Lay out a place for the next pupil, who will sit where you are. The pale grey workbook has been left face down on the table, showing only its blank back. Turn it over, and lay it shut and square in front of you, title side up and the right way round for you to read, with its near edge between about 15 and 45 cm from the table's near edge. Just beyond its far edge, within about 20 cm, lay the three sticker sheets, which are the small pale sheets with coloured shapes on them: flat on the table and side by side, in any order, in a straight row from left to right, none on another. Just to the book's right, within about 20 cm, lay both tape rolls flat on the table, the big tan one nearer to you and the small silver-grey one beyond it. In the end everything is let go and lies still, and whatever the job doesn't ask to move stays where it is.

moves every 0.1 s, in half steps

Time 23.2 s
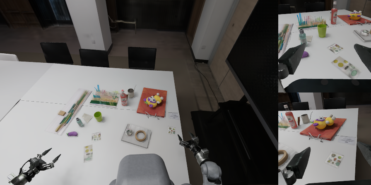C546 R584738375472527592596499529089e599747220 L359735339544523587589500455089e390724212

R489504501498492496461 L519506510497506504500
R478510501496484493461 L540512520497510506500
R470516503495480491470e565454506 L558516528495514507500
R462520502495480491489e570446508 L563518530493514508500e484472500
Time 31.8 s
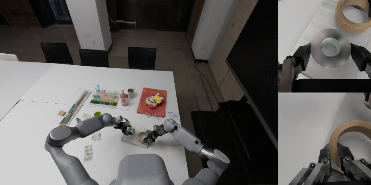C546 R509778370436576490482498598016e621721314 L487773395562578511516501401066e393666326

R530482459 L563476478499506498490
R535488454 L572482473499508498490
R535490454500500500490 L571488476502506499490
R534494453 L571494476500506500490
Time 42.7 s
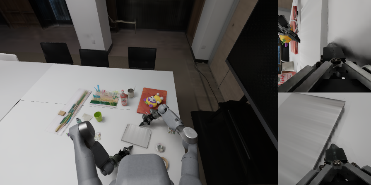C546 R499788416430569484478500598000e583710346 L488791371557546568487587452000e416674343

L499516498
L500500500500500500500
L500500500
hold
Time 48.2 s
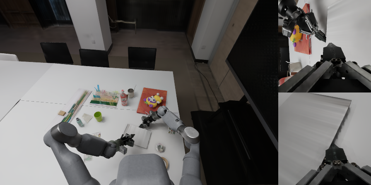C546 R498790412429569485478500598000e586708346 L491770385555553564484582445000e400654327

R502504499 L484544445502500499500
R502504499 L487544441502500499500
R502504499 L484550440502498499500
R502504499 L487552441502500499500e482564509
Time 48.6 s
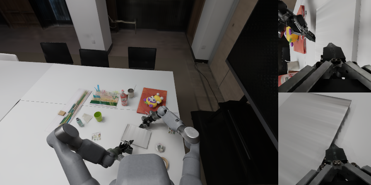C546 R498790412429569485478500598000e586708346 L489777375555550566485584449000e399663330

R502504499 L487560450502500499500e485570510
R502504499 L488558465
R502504499 L490544478500500500500
R502504499 L494534494504500498500
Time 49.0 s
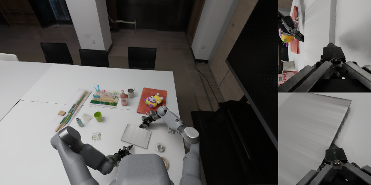C546 R498790412429569485478500598000e586708346 L487786369556548567486586450000e397674332

R502504499 L497534499
R502504499 L497530499503500501500
R502504499 L503516510
R502504499 L506508515
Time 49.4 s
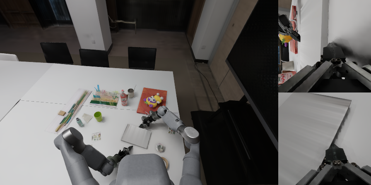C546 R498790412429569485478500598000e586708346 L487791370556547568486587452000e398679333

R502504499 L505504513
R502504499 L503504510
R502504499 L503504510
R502504499 L504502512
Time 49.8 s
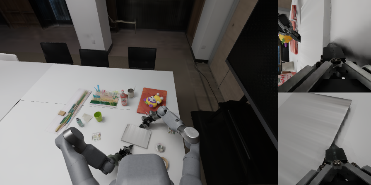C546 R498790412429569485478500598000e586708346 L488791373556547568486587452000e399679334

R502504499 L502500512
R501504497 L500500513
R501504497 L499500512e511494508
R503504496 L498500508e510496506
